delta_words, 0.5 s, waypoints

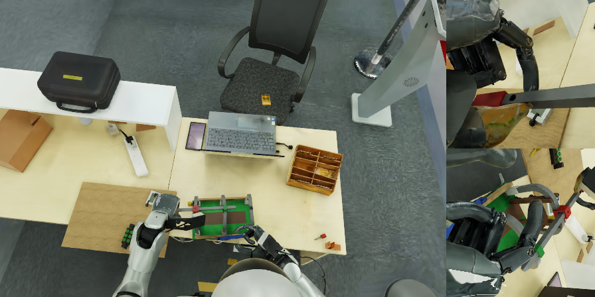R 63 1087 199, -100 1 -6, -6 -7 100, 36, tips 26 106 127, 18 148 136, 2 107 74, -19 110 78, -39 109 74. L -166 1155 321, -1 100 0, 6 0 -100, 10, tips 56 -119 109, 55 -137 127, 28 -105 68, 7 -114 72, -12 -119 68. Camera 1320, 1 89 46, 100 -1 0

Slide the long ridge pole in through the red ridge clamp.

R tipaway 0 open 4t500501500i500499500r500500500 L right 13 down 2 near 1 cw 1 close 10t500500500i500500500r500500500l500500500
